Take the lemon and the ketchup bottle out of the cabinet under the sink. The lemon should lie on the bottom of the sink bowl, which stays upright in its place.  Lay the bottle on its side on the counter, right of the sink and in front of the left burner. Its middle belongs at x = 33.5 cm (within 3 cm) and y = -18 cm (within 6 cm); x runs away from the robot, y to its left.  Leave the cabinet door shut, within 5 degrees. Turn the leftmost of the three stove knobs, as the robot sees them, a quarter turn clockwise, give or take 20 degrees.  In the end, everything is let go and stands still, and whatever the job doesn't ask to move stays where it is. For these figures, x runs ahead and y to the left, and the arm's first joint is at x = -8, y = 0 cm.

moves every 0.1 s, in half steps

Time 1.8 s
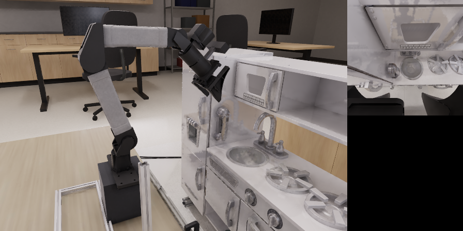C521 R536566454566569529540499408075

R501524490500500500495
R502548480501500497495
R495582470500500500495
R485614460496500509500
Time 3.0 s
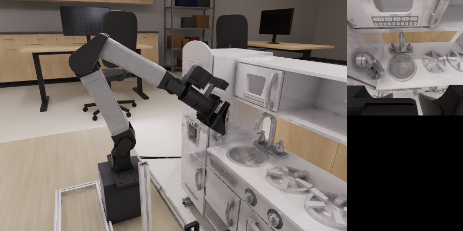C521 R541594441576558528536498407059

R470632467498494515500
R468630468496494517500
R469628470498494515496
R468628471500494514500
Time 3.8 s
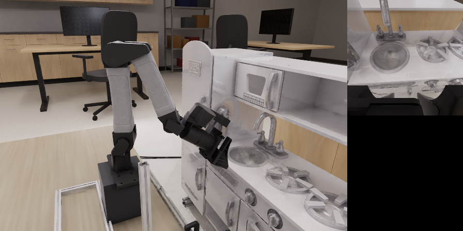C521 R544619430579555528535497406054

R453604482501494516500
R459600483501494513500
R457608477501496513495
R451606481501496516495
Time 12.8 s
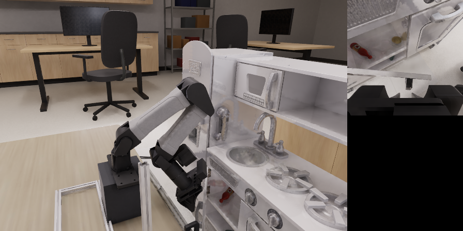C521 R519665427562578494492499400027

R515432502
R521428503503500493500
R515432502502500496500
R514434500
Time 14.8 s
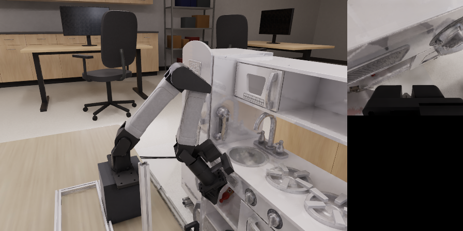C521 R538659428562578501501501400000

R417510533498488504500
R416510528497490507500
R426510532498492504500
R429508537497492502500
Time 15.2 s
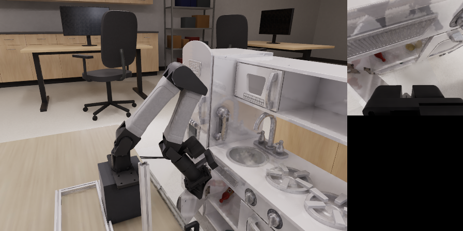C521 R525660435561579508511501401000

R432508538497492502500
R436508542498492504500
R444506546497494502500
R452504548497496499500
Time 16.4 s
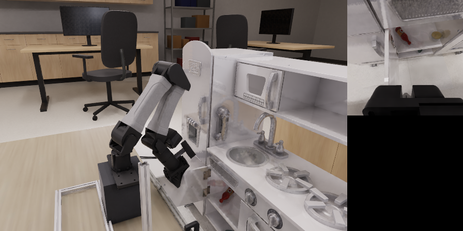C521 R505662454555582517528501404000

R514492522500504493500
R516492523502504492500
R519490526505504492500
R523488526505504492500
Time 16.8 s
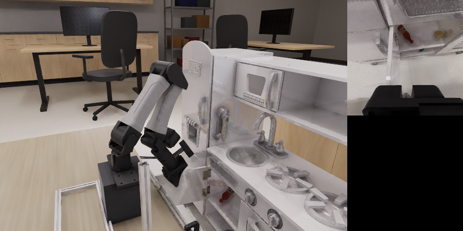C521 R504662455555582517529500404000

R523488521505504492500
R525488517504504491500
R526488515504504491500
R526488515504504491500
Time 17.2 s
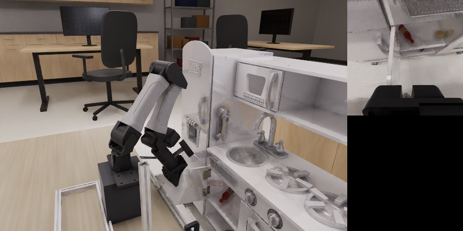C521 R504662456555582517530500404000

R526488515504504491500
R521488511505504492500
R513492506501504494500
R506496501
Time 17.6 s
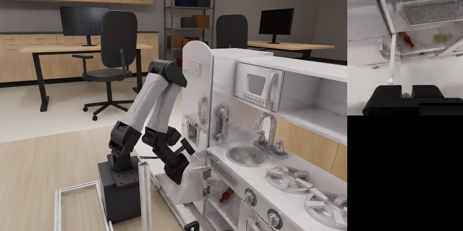C521 R507661458558580517528500404000

hold
hold
hold
hold
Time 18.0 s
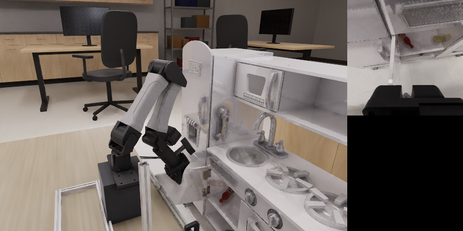C521 R507661458558579516527500404000

hold
hold
R505496490500494500514
R511490479500488500508
R516486469500478500511
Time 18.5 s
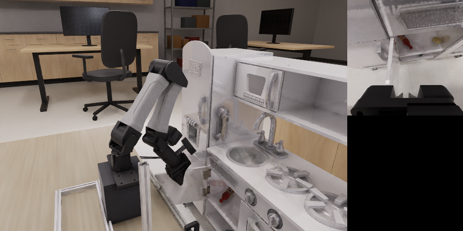C521 R508660457559579517528500404012

R518484461499470498500
R517494459498458497514
R515502460497448495507
R512524469497440495511
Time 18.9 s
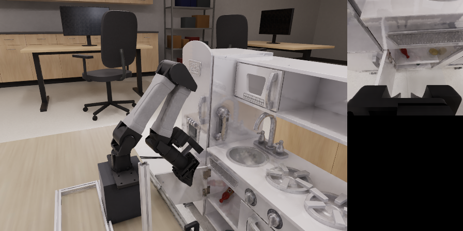C521 R517656450563573526539500408024

R499546475493434497505
R496556490495432496508
R507552503501432490500
R511550510506434487507
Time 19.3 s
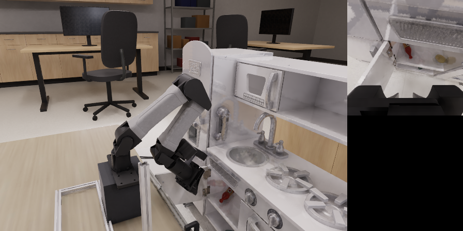C521 R521664447556572541561497421033

R508550509506436487500
R509552511510436486506
R510552513512436485500
R507554512515436486506
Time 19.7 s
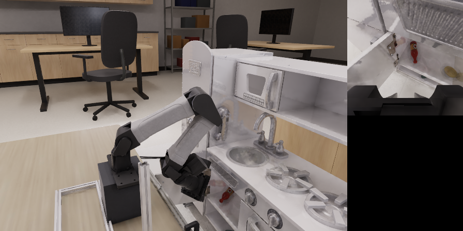C521 R527672447547566558579496439040

R505552516516436483500
R509548518521440480506
R513546520523444481500
R518544524528452480500
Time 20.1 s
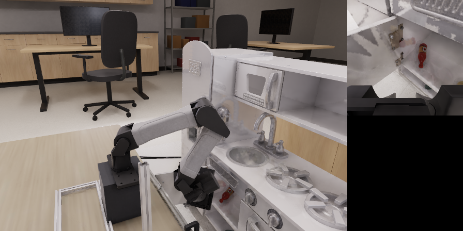C521 R532681448534559574592496461047

R524540527531456481500
R523534530531464485500
R520526528529472489500
R511518521524480492500
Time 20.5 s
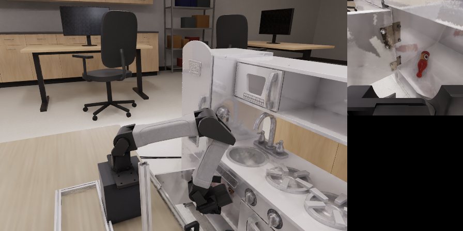C521 R540685453524547585597494476047

R501518516521486496500
R494518513518490498500
R489520512517494501500
R485520509515494505500
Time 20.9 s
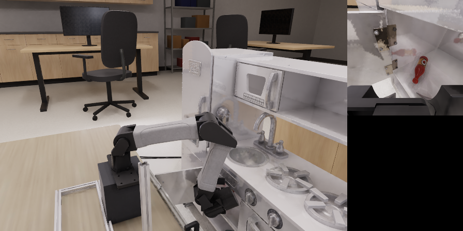C521 R545686455522540589598492480047

R482520509515498505500
R485520509517500504500
R479520508514502508500
R475520509514502510500
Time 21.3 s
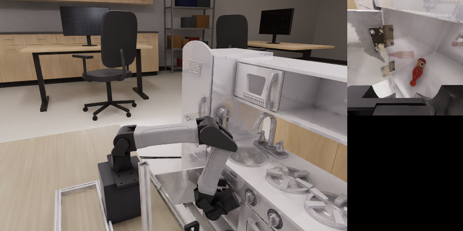C521 R547687457523535591597491479047

R476518508515502509500
R475518506512502509500
R469520503510500513500
R468518501507500512500
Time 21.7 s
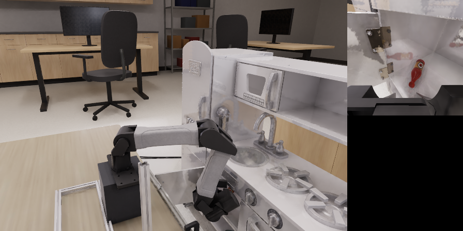C521 R548687457524532592597492477047

R471518499505500508500
R471518499505500508500
R472518496504500507500
R474516500504498507500
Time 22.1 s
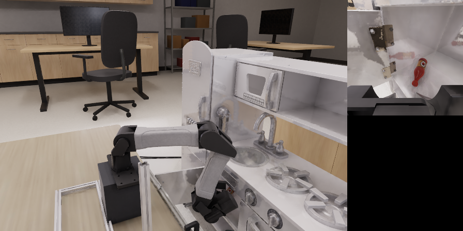C521 R545688458523531592597495477047

R486508500
R497502499
hold
hold
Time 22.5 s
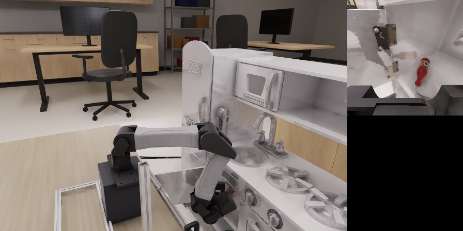C521 R544689458522530593597496478047

hold
hold
hold
hold
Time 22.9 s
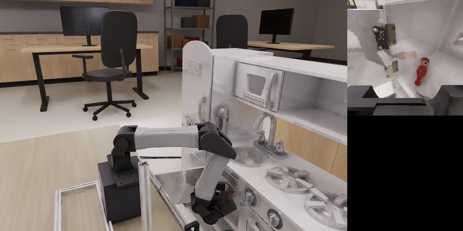C521 R544689458522530593597497478047

hold
R503500501501502497500
R504500502503504498500
R504500502504504500500
R502500503507504503500
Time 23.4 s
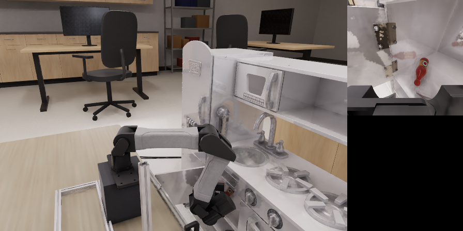C521 R544689458524528593597494477047

R505498504508504502500
R508496505509506504500
R506498506509506506500
R503498505510506508500
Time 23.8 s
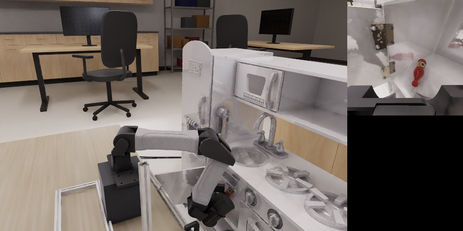C521 R546689458527525593596492474047

R504498507509504506500
R503496508510504508500
R503496508509504506500
R504496510509504506500
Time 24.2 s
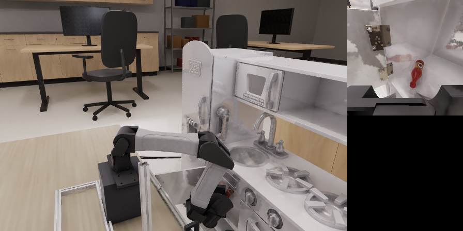C521 R547689459529521593596493472047

R504498510510504508500
R505498511510504508500
R504496514511504510500
R505496516511502510500
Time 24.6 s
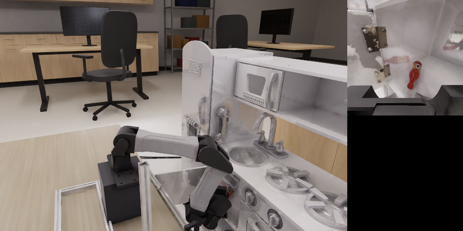C521 R549689459532517593595495469047

R508496516510502513500
R510496520510502513500
R513494525508502514500
R513494529507502512500
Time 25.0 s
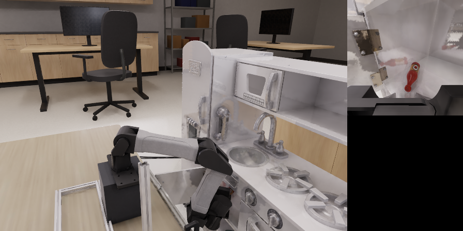C521 R551689461532514594595500468047

R514494527506502510500
R514498522504504510500
R511500521504504510500
R512498523503504508500
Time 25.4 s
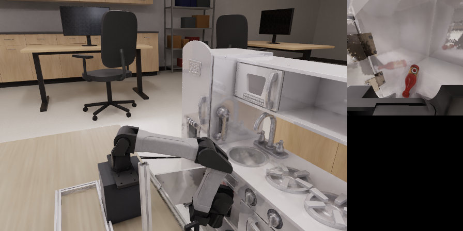C521 R553688464532513594594504467047

R512498523503504508500
R509498518501504506500
R507498512
R504500510
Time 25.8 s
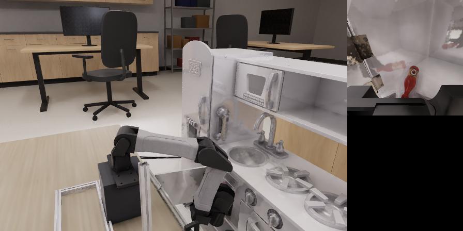C521 R554688465532513594594506467047

R503500508
R503500508
R503500508
R503500508
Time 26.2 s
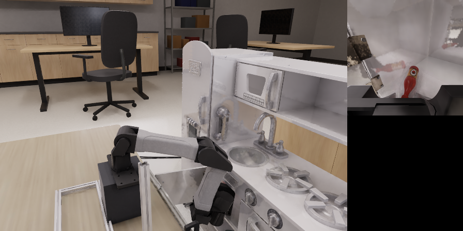C521 R554688465533514594594507466047

R501498506
hold
hold
hold
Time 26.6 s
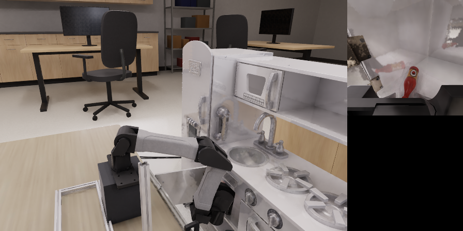C521 R555688466533514593594507466047

hold
R500500500499500498460
R500500500499500498460
R500500500499500498469
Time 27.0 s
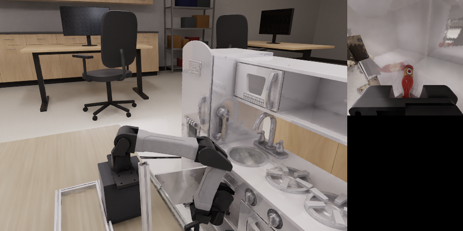C521 R556688465535514592593507463014

R494498501502496499487
R490498506502494499488
R490498506502494499488
R489498505503494501489
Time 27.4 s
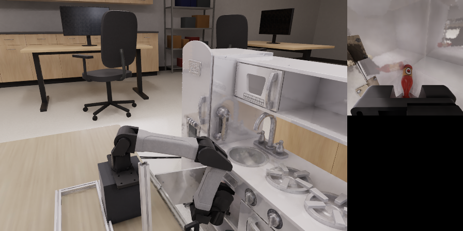C521 R556688465536514592593506463012

R489498505503494501490
R489500505503494501490
R489500505503494501490
R490500504503494501490
R490500504501494502490
R492500505
R492500505
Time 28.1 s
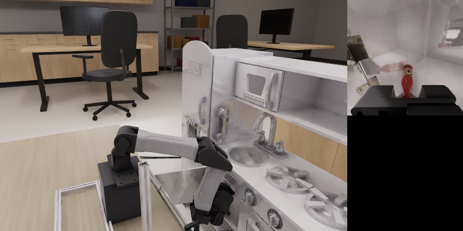C521 R556688465535514593593506464012

R492500505
R493500504
R493500504
R493500504
R495500503
R495498503
R491498489
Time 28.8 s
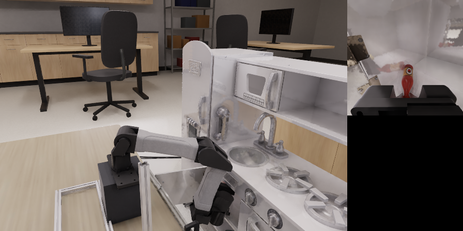C521 R555688465534514593593507464012

R486500473
R484498458499500498490
R488496446497504495490
R500490443493512493490
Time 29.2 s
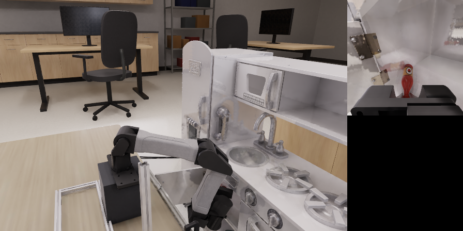C521 R549689461529513595595509470012

R511486439489518490490
R530482442483524487490
R543476445478528483490
R556470446473528479490
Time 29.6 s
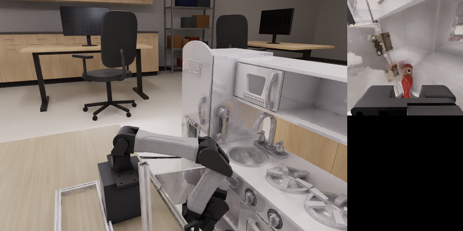C521 R542687458528516595595511470012

R564468444468530480490
R565466441464528480490
R564466439461528479490
R560466434457528477490
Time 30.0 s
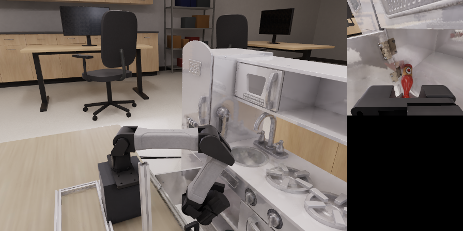C521 R540683457528522593595510469012

R557466429456528478490
R550468424457530480490
R545466420459532479490
R533464413465538482490
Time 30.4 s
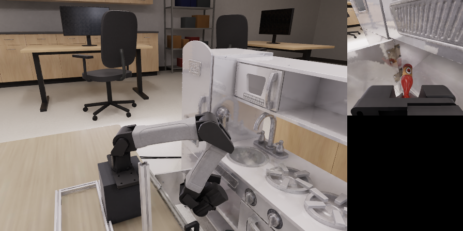C521 R537675453531530590594503466012

R521460409469542484490
R509454405473546486490
R504450404475548490490
R502436400477550493490
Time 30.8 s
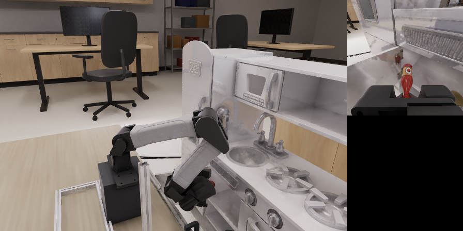C521 R530666446542531585590498456012

R519458413478542495490
R537480430478534495490
R549500442477528493490
R543504445478526495490
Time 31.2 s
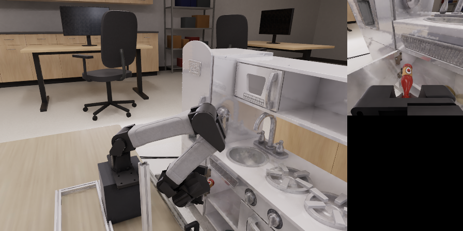C521 R528661443546531583588498452012

R543504445478526495490
R543504445478526495490
R538508451479524497490
R528512462483520499490
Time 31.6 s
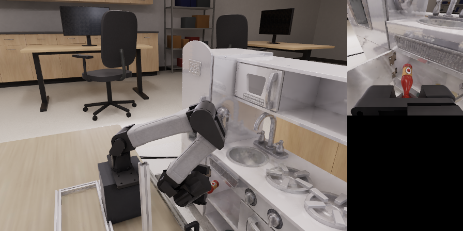C521 R531660439551533579585494447012

R517514471487516501490
R512512478489512502490
R509508485491510501490
R506504491494506499490
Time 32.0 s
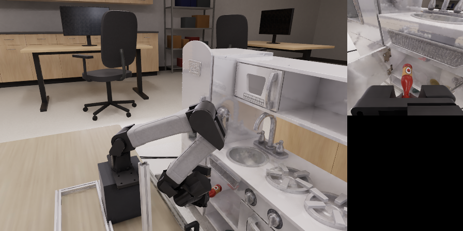C521 R533662437556537574582491443012

R502502496
hold
R497502502
R498502504
R498502504
R498502504
R498502504
R497502502
R497502502
R497502502
R497502502
R497502502
R497502502
R496496498499498503490
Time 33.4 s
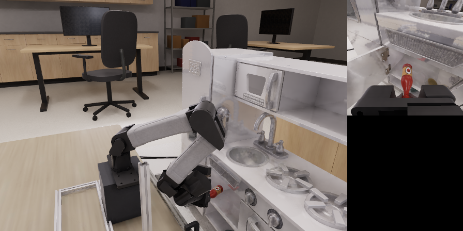C521 R534662436557537573581490442012

R493490493499498506490
R496476482498498504490
R505456471492498495490
R506444464490498492490
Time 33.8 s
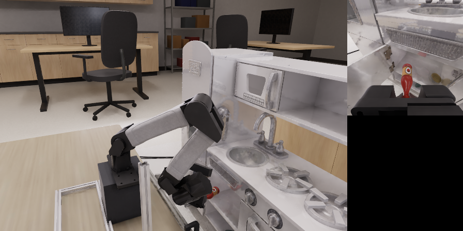C521 R530660434553542574581500441012

R500440462489498490490
R495434461489500490490
R495430461488502489490
R497428464490504487490
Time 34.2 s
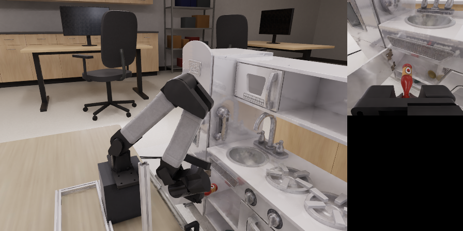C521 R526651429553545571579502439012

R499428468493506488490
R502428473493510488490
R501428476495510489490
R498432482499512494490
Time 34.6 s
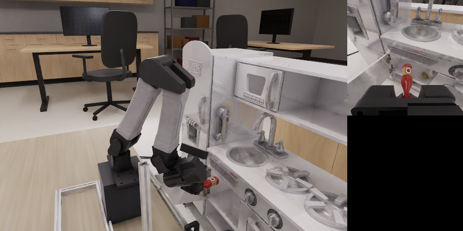C521 R525640425559545567576497435012

R498436482501514494490
R502434485504516495490
R502434487508516497490
R510426489510518496490
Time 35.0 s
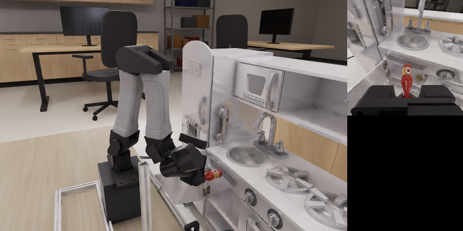C521 R526629422565542563571495430012

R518420491513518494490
R534428493517518494490
R541440498523516495490
R552460503522514498490
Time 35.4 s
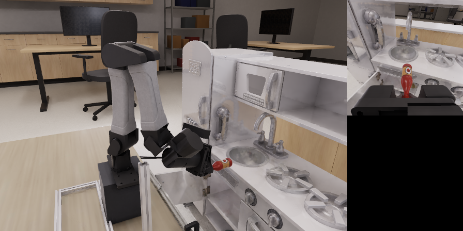C521 R533618420574533559564493423012

R560472505523510500490
R566490508523506502490
R570502503521506503490
R571510501518502503490
